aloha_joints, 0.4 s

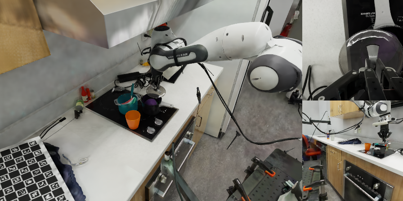R joints 11 41 -7 -74 0 122 -10, 770 68 142, 13 -5 -99, -27 96 -9, 12. Camera 106 634 722, 62 -50 -61, -62 -78 1
[0.188, 0.712, -0.116, -1.285, 0.004, 2.121, -0.173, 0.13]

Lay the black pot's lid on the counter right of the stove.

[0.077, 0.765, -0.119, -1.197, 0.054, 2.017, -0.242, 0.00]
